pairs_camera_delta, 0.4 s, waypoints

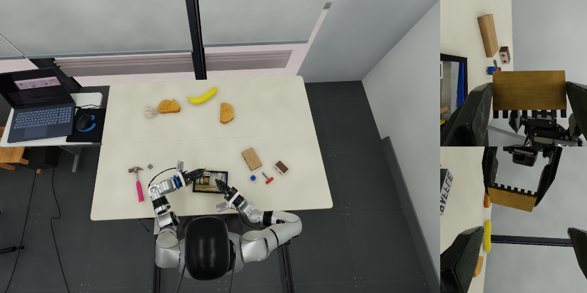R -12 158 952, -75 -62 24, -3 -33 -94, 75. L -80 116 982, 89 -34 30, 19 -34 -92, 62. Camera 1104, 0 -35 -94

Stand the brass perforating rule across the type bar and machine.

R: position x=-1 y=+11 z=+10 rotation rx=-1.0 ry=-2.3 rz=+0.1 grip=-1 | L: position x=+17 y=+5 z=-17 rotation rx=-0.3 ry=+9.4 rz=-2.6 grip=-12
